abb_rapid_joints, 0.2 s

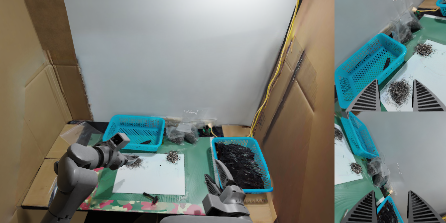R joints -140 -24 -23 -153 -67 -25 5, 397 -94 182, 96 21 -21, 28 -43 86, 62. L joints 95 33 -5 -146 28 66 -64, 507 228 136, 68 -28 -68, -63 -69 -35, 66. Camera -108 47 878, 76 4 -65, 5 -100 0
T_ROB_R: MoveAbsJ [-139.9,-23.9,-22.7,-153.4,-67.4,-25.1,5.1], vmax, fine, tool0;
T_ROB_R: g_MoveTo 62.4;
T_ROB_L: MoveAbsJ [95.2,33.3,-5.2,-146.1,28.5,66.4,-64.3], vmax, fine, tool0;
T_ROB_L: g_MoveTo 66.0;

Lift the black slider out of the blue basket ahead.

T_ROB_R: MoveAbsJ [-135.1,-20.8,-24.6,-148.9,-63.7,-22.7,3.1], vmax, fine, tool0;
T_ROB_R: g_MoveTo 56.9;
T_ROB_L: MoveAbsJ [82.8,42.4,2.9,-140.2,25.7,72.5,-66.1], vmax, fine, tool0;
T_ROB_L: g_MoveTo 61.4;
